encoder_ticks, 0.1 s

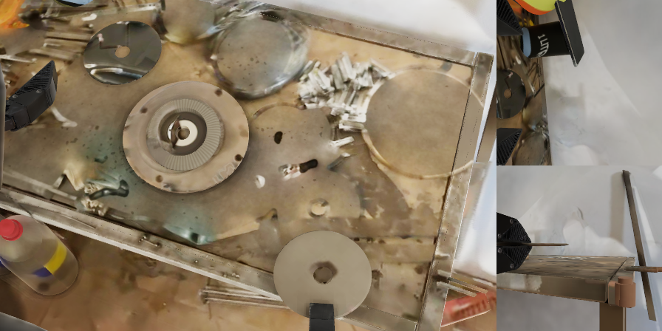R joints 32 -53 60 -116 -126 -49 60, 196 -192 40, 97 26 0, 0 0 -100, 2. L joints 46 12 7 -146 12 19 -2, 372 232 143, 95 -13 -28, -14 -99 -2, 103. Camera 66 -184 700, 38 18 -91, 32 -94 -5
2409,1449,2729,731,614,1485,2725,2,2571,2189,2128,386,2180,2269,2029,103

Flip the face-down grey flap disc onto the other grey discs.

2420,1447,2719,724,618,1487,2720,0,2571,2189,2128,386,2180,2269,2029,103
